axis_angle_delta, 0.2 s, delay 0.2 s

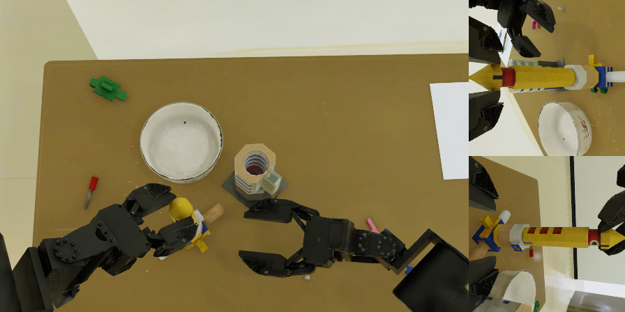R 296 -48 117, 23 94 -26, 97 -24 1, 59. L 325 55 253, 37 -61 -70, 85 52 0, 34. Camera 154 -16 1156, 27 -3 -96, -10 -100 0

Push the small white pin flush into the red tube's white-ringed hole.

right position: -0.9 -2.5 -0.9; rotation: -0.66 -0.35 0.66 2.3; gripper: 2.2
left position: -0.1 0.1 -0.2; rotation: 0.74 0.67 0.00 0.5; gripper: 0.0
